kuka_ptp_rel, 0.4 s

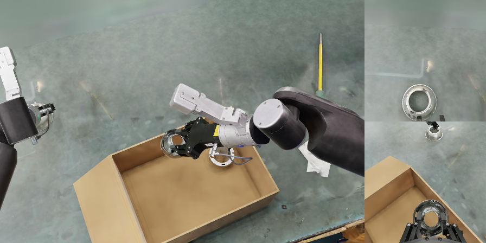R joints 89 46 -78 -107 91 54 1, 447 8 208, 32 64 -70, 89 -46 -2, 32. L joints -77 46 73 -67 -119 46 50, 637 355 97, 55 12 -83, 22 -98 0, 31. Camera 123 60 967, 44 -8 -90, -17 -99 0

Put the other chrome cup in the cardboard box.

R: PTP_REL {A1 0.18, A2 -10.73, A3 -7.92, A4 1.00, A5 -2.98, A6 -2.76, A7 -0.35}
R: GRIP(0.0)
L: PTP_REL {A1 -0.16, A2 -0.98, A3 0.09, A4 2.57, A5 0.23, A6 -0.09, A7 -0.26}
L: GRIP(31.9)
